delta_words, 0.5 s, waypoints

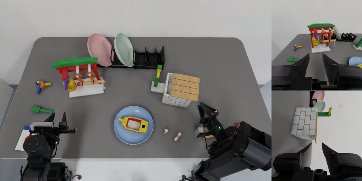R 319 770 309, -38 8 92, -4 -100 7, 33. L -310 691 232, -1 34 94, 100 0 1, 40. Camera 880, 1 89 45, 100 -1 0

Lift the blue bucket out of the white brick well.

R left 19 down 3 away 34 tipnear 1 tipleft 1 open 1 L right 0 tipaway 0 close 1
